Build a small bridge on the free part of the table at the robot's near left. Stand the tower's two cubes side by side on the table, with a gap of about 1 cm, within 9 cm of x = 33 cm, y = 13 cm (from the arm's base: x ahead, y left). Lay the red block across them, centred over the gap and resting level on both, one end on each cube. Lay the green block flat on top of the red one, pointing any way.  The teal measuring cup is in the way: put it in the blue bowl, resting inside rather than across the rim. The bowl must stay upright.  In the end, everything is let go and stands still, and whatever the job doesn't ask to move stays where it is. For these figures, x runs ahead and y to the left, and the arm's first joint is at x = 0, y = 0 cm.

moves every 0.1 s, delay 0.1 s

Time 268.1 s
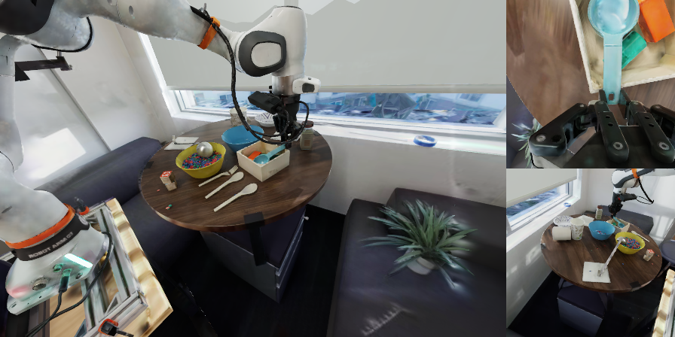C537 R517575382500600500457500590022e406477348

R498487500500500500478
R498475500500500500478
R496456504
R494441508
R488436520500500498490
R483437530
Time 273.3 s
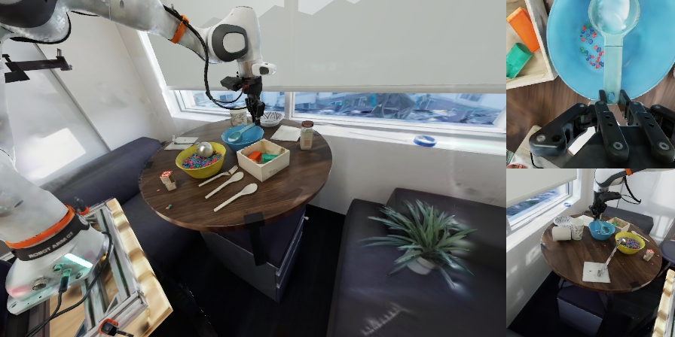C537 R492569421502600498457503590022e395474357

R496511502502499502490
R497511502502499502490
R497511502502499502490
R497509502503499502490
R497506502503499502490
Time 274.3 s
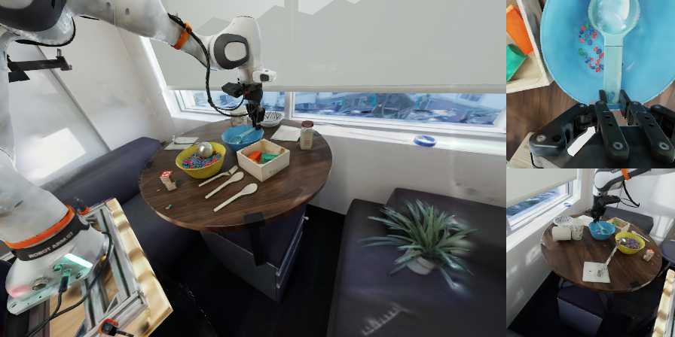C537 R492574421501600498457502590022e395475358

R498500500
R498499500
R498499500
R498499500
R498498500
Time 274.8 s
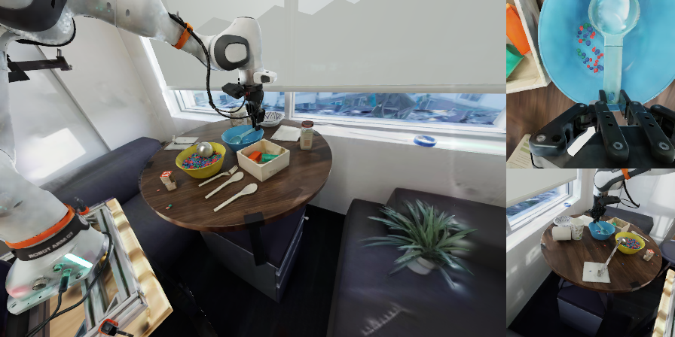C537 R492574422500600500456500590022e396475357

R499498499
R499498499
R499498499
hold
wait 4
R500501500500500500515
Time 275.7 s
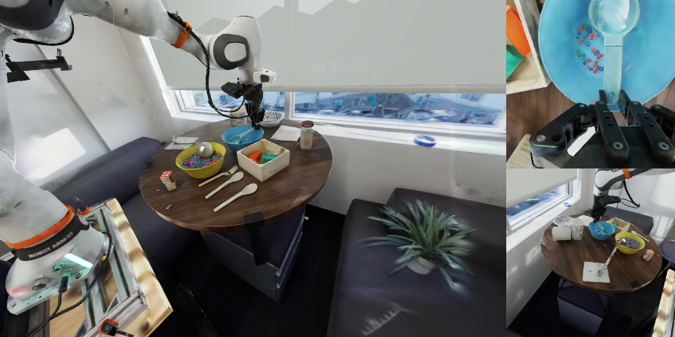C537 R491573421500600500456500590022e395474357

R500500500500500500515
R500500500500500500515
R500500500500500500508
R498488498500499500500
R496476497500497500500
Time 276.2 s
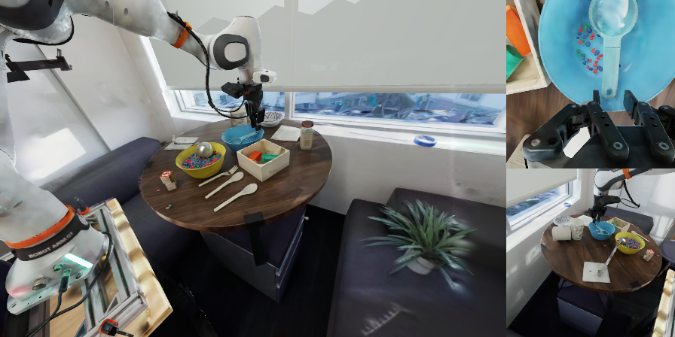C537 R491573421500600500456500590037e394473356

R486471487499493500500
R474472477499489501500
R465476469498486501500
R459484464497485501500
R456489462497484500500
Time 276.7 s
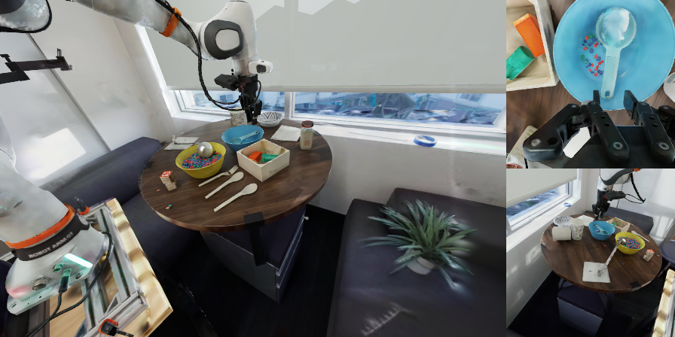C537 R486564416500600502446499584036e389467350

R455494462498484500500
R467497471499488499500
R468499471499488498500
R468499470499487498500
R464500467499485498500
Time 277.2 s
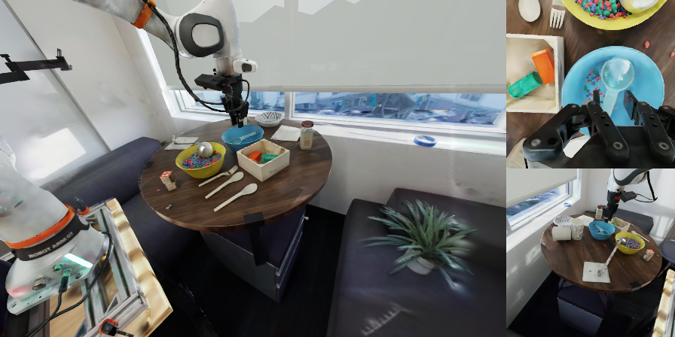C537 R472563405499600501433498574036e380459340

R472499474499489498500
R471497473499488498500
R470497471499487498500
R466498468499485498500
R474498475500489497500
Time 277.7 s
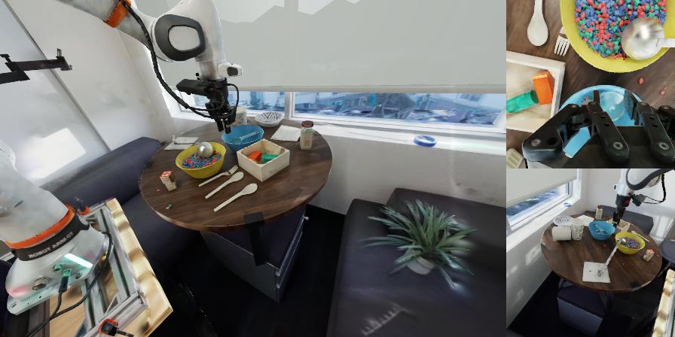C537 R460563395498600500422498562036e371454331

R473497474500489497500
R471496472500487497500
R468497469500486498500
R476496476500489498500
R475496474500489497500
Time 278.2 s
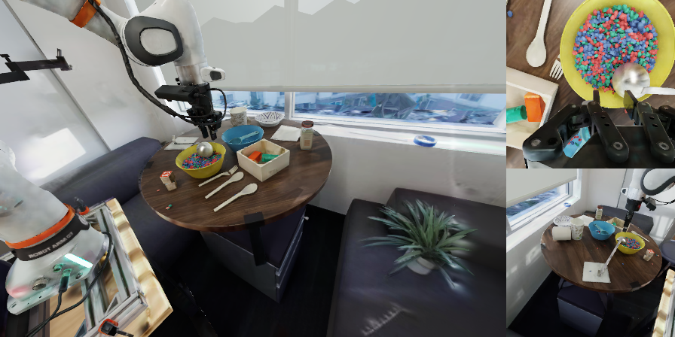C537 R448563386498600500413498550036e362451320

R474496472500487497500
R471497468500486497500
R478496474500489497500
R478496473500489497500
R477497470500488497500
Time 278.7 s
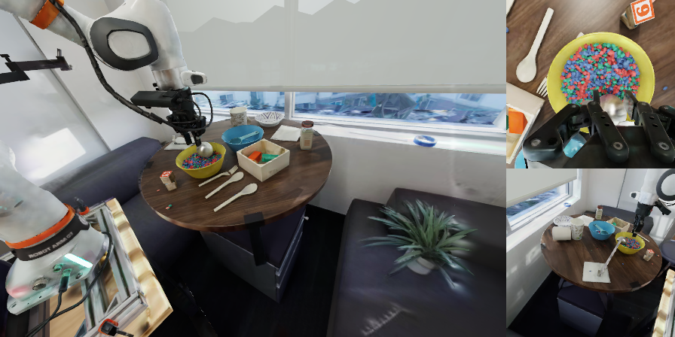C537 R437563378498600500407499536036e352451309

R473498466500486498500
R480498472500489498500
R479498472501490498500
R479499472500490498500
R480501472500490499500
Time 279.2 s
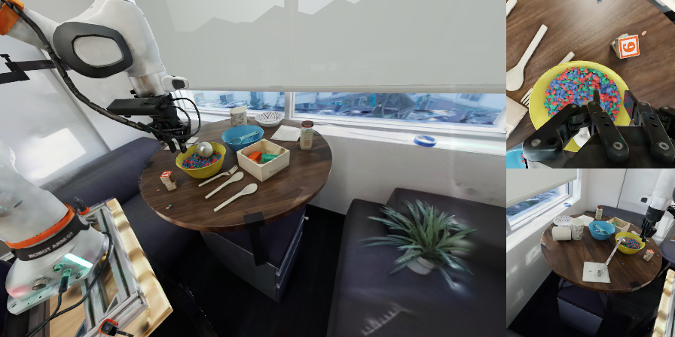C537 R427565369499600501402499522036e343454298

R482500474500491499500
R487498478499493499500
R491498481499495499500
R494499483499496499500
R496500484499497499500
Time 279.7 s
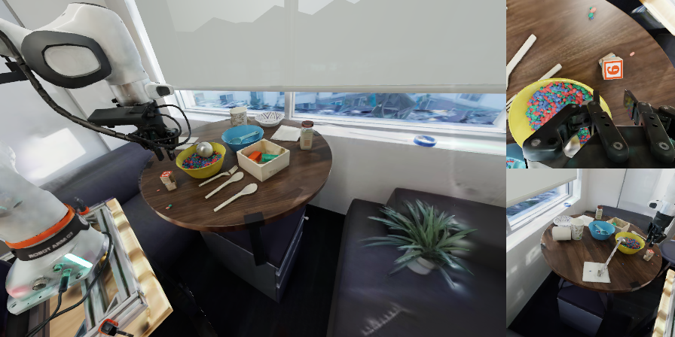C537 R420567363500600502401500512036e336457290

R498500485
R500499486498498500500
R501499487
R501499487498498500500
R502498488
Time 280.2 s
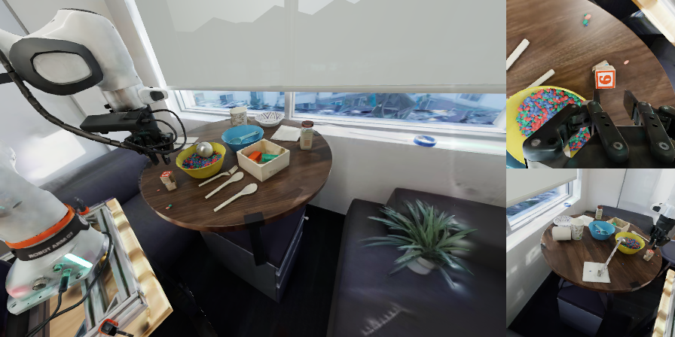C537 R417569361500600502400500509036e333459287

R504496490
R505495491
R507494492
R507494492
R507495492
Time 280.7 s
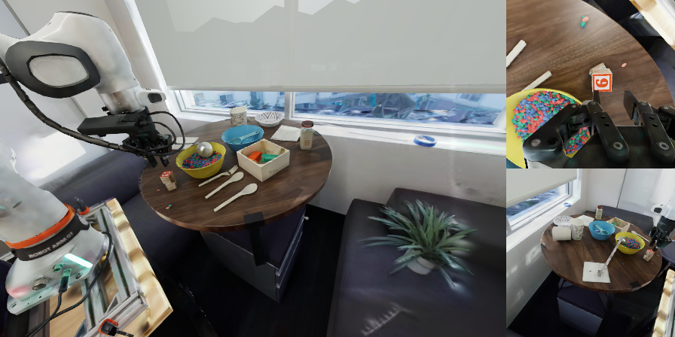C537 R416569360500600501400500508036e332460286

R507495494
R506495497
R505495499
R503497500
R502499501
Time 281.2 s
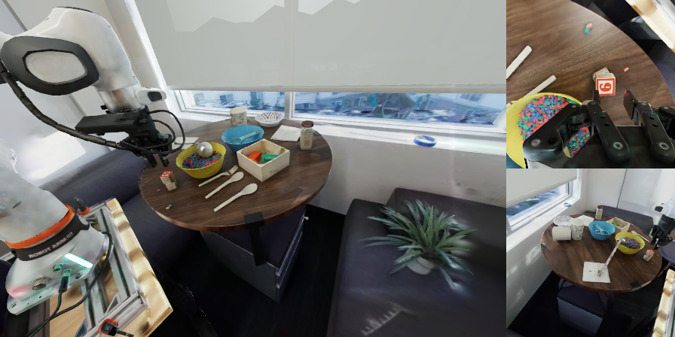C537 R417568358500600500400500509036e331460285

hold
hold
R500502501
hold
hold
hold
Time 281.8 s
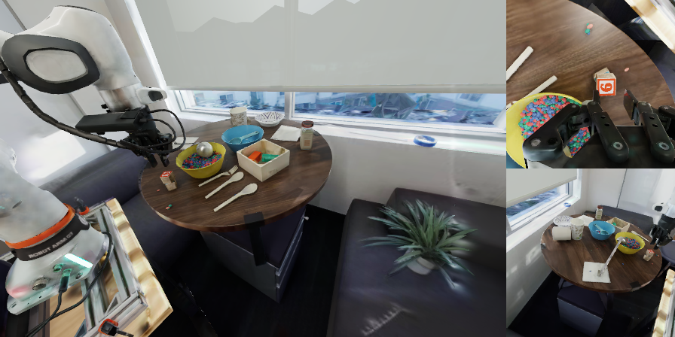C537 R417568358500600500400500509036e332460286

hold
hold
hold
R500509500501497499519
R500517499501495499519
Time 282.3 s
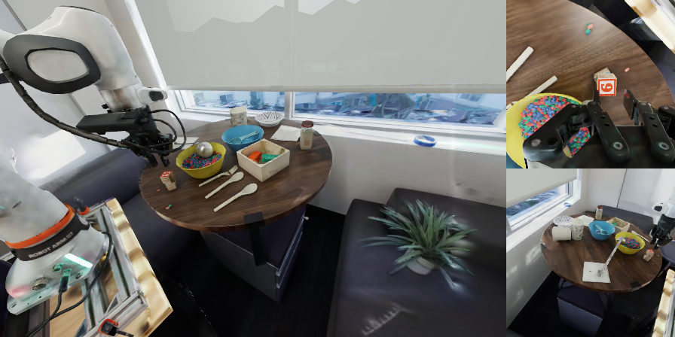C537 R418568358500600500400500508039e332460286

R500523498501494499517
R499521499501496500508
R499520500
R499518501
R500517502
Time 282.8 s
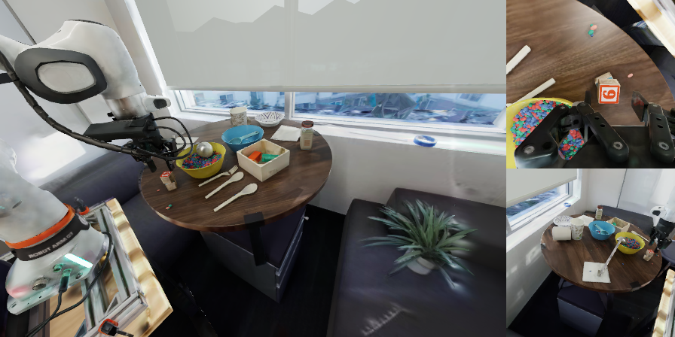C537 R418574357499600499400499503056e335458288

R499517502
R499516502502499499500
R498515502
R498515502
R498512502
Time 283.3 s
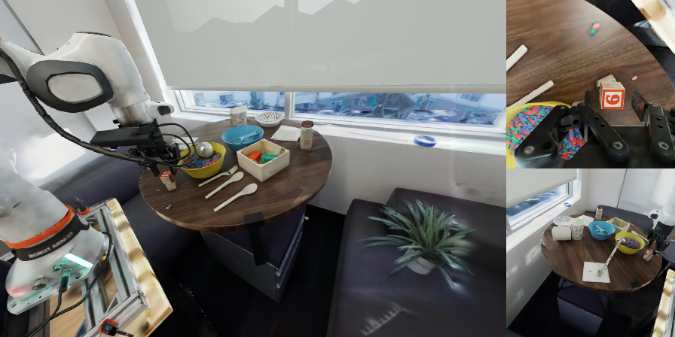C537 R418578357499600499400499503056e337457291

R498509502
R498507502
R498505502
R498505502
R497504502
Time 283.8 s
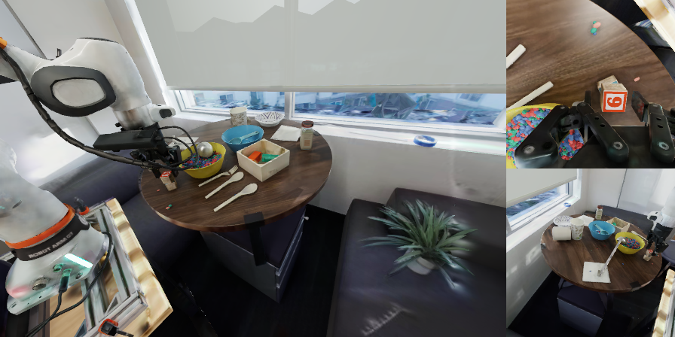C537 R418579357499600499400499503056e338456292

R497502501
hold
hold
hold
hold
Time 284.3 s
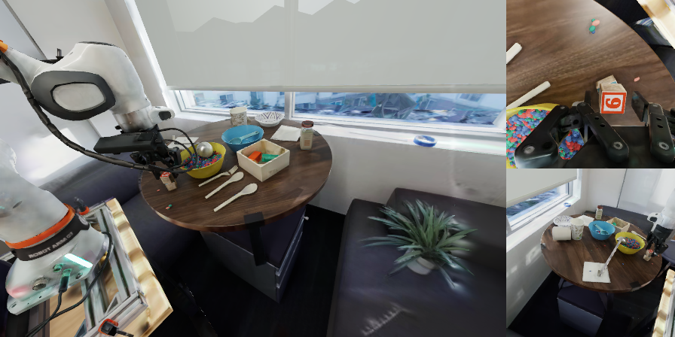C537 R418580358500600500400500502056e338456291

hold
hold
hold
hold
hold
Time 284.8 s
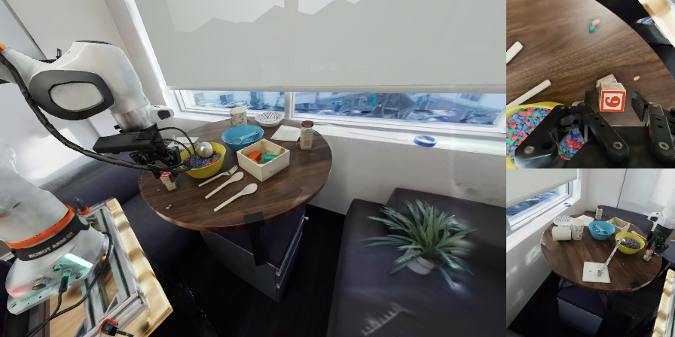C537 R418580358500600501400500502056e338457291

R500500499499500500460
R500500499499500500460
R500500499499500500460
R500500500499500500460
R500500500499500500467
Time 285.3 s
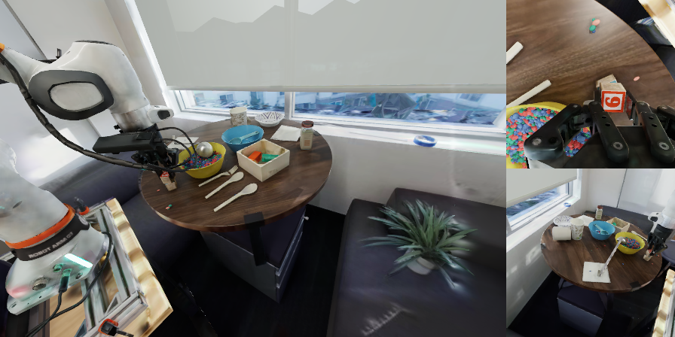C537 R418580358500600501400500502030e338457290

R500500500499500500470
R500487500499500500470
R500474500499500500470
R496461514500506500490
R492452530500512500490
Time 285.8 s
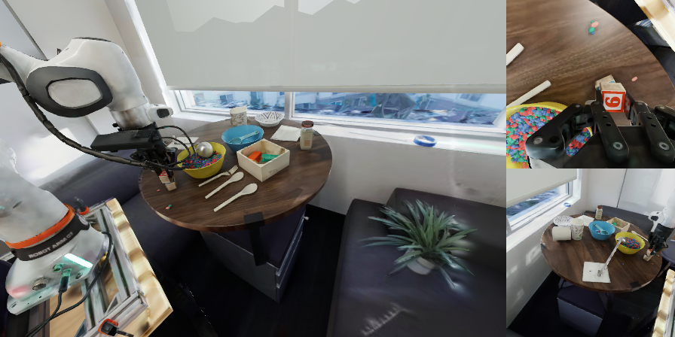C537 R418576358501600499400501503030e337457290

R487461543501516500490
R484474550501517501490
R483487551500517502490
R488494537500513503490
R490500538499513503490
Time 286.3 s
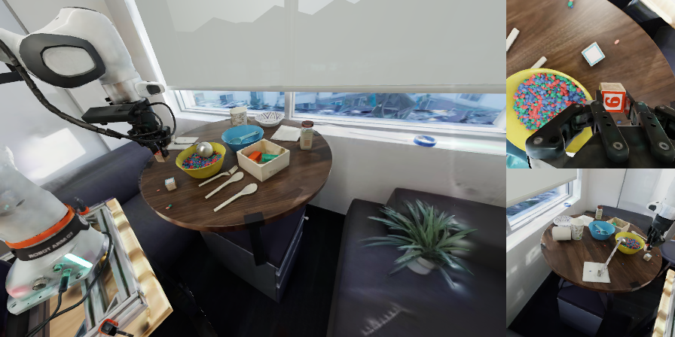C537 R412566373503600501403503522030e335458289

R491503542500515503490
R489505549500516503490
R492505542500512502490
R493510543500512502490
R494513542501513502490
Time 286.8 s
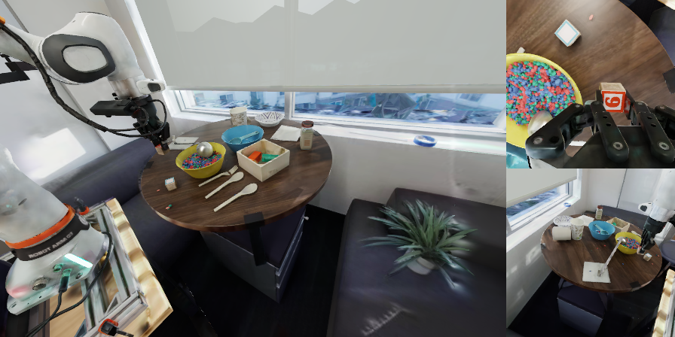C537 R408567384502600499408503538030e340454297

R493514541501513502490
R493514539501512503490
R495511532501509503490
R497510528501506502490
R498509524501505502490
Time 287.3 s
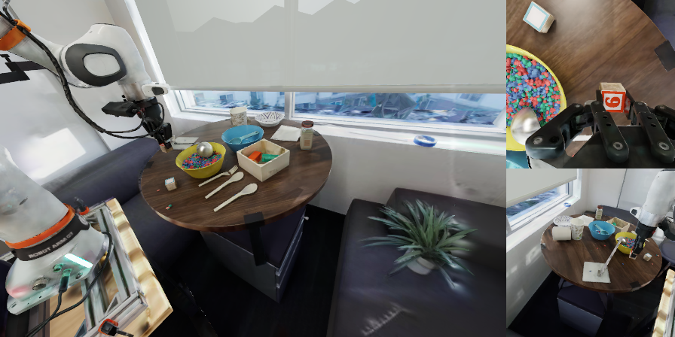C537 R406571394502600499413502550030e345452306

R497509522502504502490
R497508521502504502490
R497508520502503502490
R497507519501503502490
R496507519501503502490
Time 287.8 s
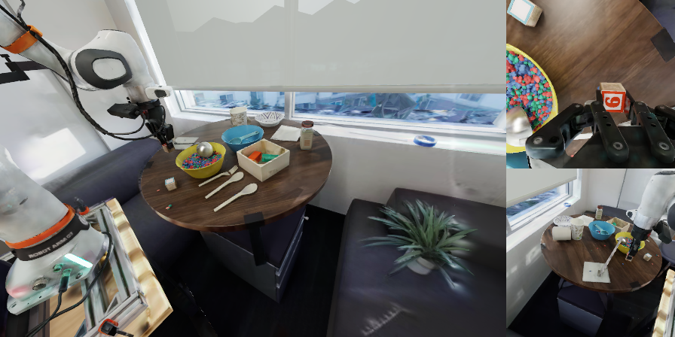C537 R405574397502600499415502553030e347451310

R497507518502503502490
R498505516502502502490
R498504513
R499502512
R499502511
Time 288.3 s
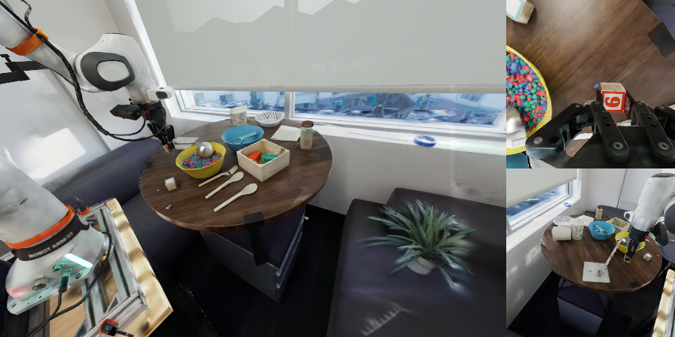C537 R405575399502600498416502555030e349451312

R499501511
R498502511
R499502509
R500502506
R501501503
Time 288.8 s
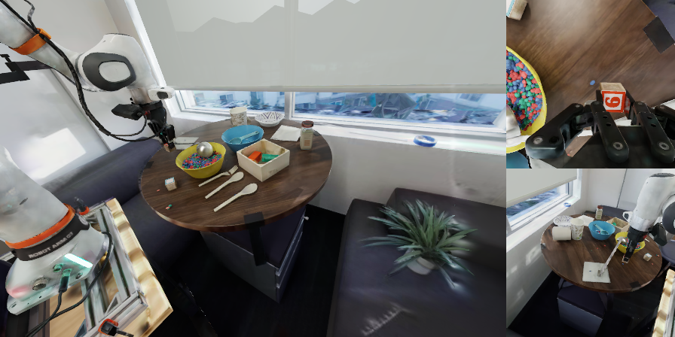C537 R404575402501600500417500556030e349451314

hold
hold
hold
R500499498
R500499498
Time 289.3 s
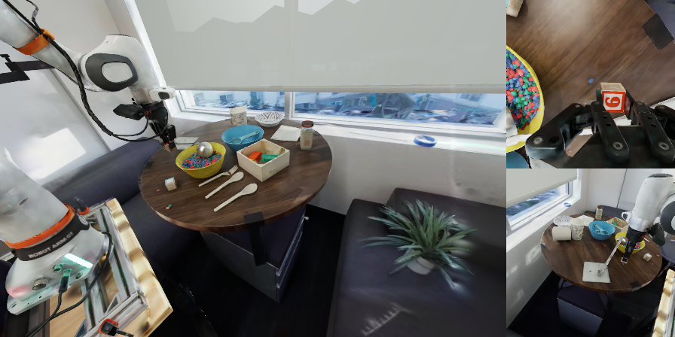C537 R404576402500600500417500556030e350451315

R500499498
R500499498
R500499498
R500499498
R500499498
R500499498
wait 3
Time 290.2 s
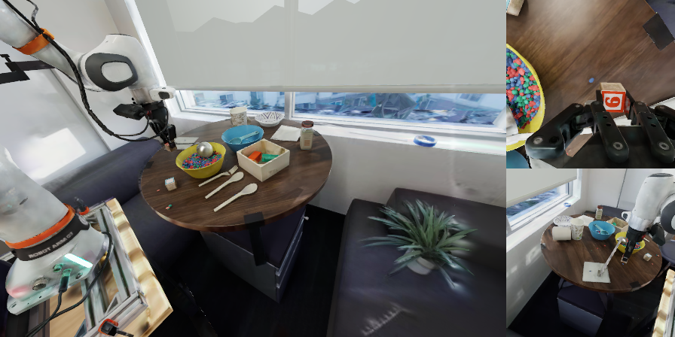C537 R405575402500600500417500555030e350451314

R499500498
R499501498
R499501498
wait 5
R492502494
R485505488
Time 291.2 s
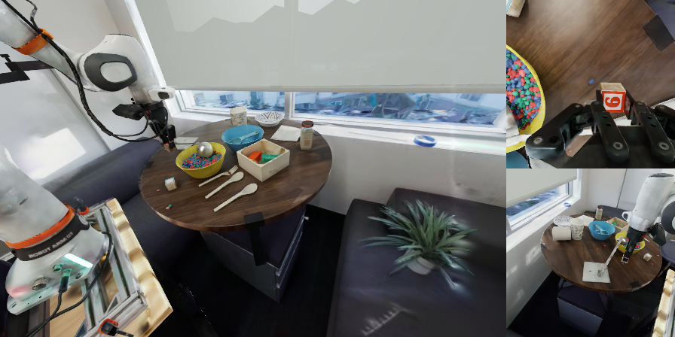C537 R404576402500600500417500555030e349451313

R476509482
R472510479
R478508484
R480509487
R483511491
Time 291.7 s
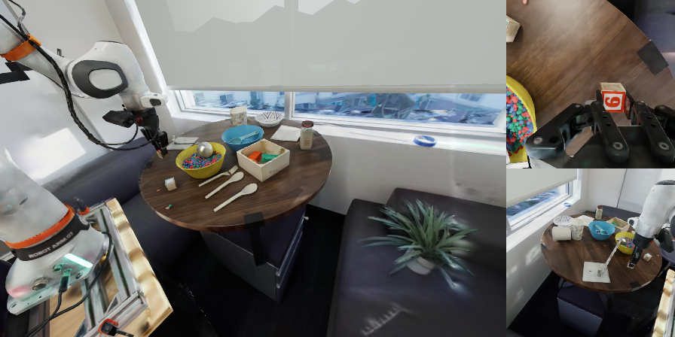C537 R397579395499600499416500554030e345451309

R484513493
R486512495
R490511499
R493510502
R495510504
